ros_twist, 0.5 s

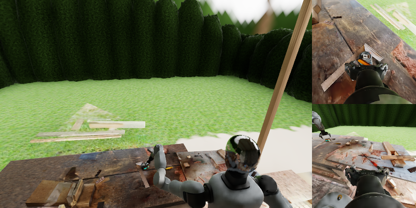R 295 -331 127, 77 24 -59, 28 -96 -3, 102. L 697 452 49, 28 42 -86, 84 -54 1, 102. Camera -537 530 1299, 91 -14 -39, -15 -99 0

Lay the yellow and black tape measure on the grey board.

right_twist: {linear: {x: 0.000, y: 0.000, z: 0.000}, angular: {x: 0.00, y: 0.00, z: 0.00}}
right_gripper: {position: 0.102}
left_twist: {linear: {x: 0.012, y: 0.018, z: -0.030}, angular: {x: 0.00, y: 0.00, z: 0.01}}
left_gripper: {position: 0.102}
